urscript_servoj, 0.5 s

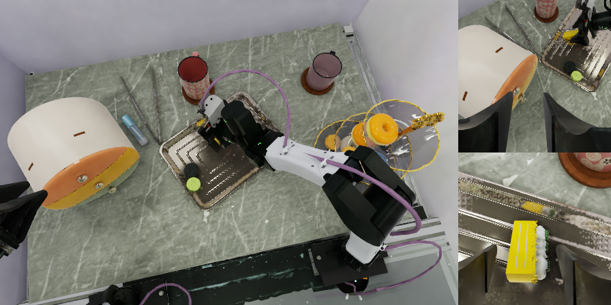R joints 34 117 66 16 -8 -5, 421 -4 34, 60 55 -58, 68 -73 0, 67. L joints 25 63 91 -69 51 35, 251 294 375, 76 -49 -42, -54 -84 0, 34. Camera 148 3 761, 25 -5 -97, -20 -98 0
servoj([0.5910, 2.0445, 1.1440, 0.2777, -0.1328, -0.0940]) # right
rq_move(57) # right
servoj([0.4435, 1.1006, 1.5861, -1.2036, 0.8900, 0.6037]) # left
rq_move(155) # left

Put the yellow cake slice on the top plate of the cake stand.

servoj([0.5915, 2.0547, 1.1318, 0.3065, -0.1313, -0.0932]) # right
rq_move(61) # right
rq_move(153) # left
